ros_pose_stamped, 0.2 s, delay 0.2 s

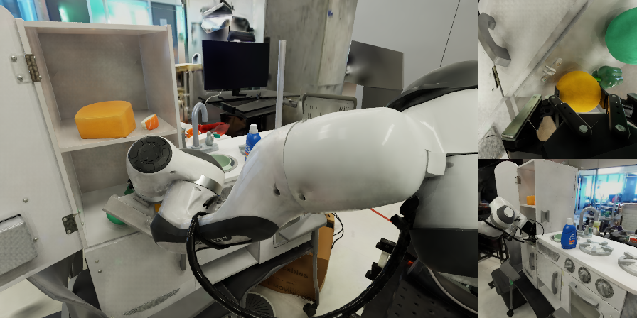R 873 214 211, 65 -33 -68, 74 48 47, 61. Camera 273 515 606, 63 -67 -40, -73 -69 0
pose: {position: {x: 0.8733, y: 0.2143, z: 0.2108}, orientation: {x: 0.507, y: 0.764, z: 0.046, w: 0.396}}
gripper: {position: 0.0605}

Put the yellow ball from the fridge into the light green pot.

pose: {position: {x: 0.8597, y: 0.2227, z: 0.2292}, orientation: {x: 0.506, y: 0.765, z: 0.046, w: 0.396}}
gripper: {position: 0.0209}
